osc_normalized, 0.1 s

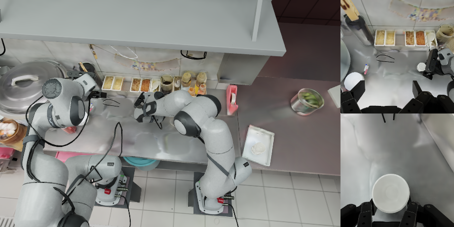R 472 178 29, 16 40 -90, 93 -37 0, 51. L 353 366 416, 51 0 -86, 0 -100 -1, 88. Camera -151 -48 1221, 47 2 -88, 7 -100 2

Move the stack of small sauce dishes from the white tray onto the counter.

[0.000, 0.000, 0.000, 0.000, 0.000, 0.000, 0.76, 0.000, 0.000, 0.000, 0.000, 0.000, 0.000, -1.00]
